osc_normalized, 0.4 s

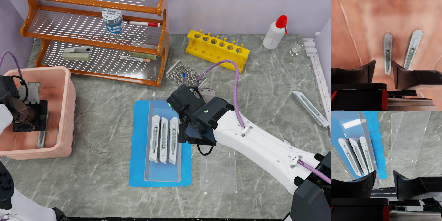R 271 -67 97, 33 -1 -94, -8 -100 -2, 53. L 327 462 28, 34 13 -93, 7 -99 -11, 53. Camera 14 -5 845, 42 3 -91, 2 -100 -3

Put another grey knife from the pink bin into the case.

[-0.105, -0.647, -0.054, -0.034, 0.003, -0.025, -0.23, -0.003, -0.002, -0.004, 0.001, -0.004, 0.000, -0.23]
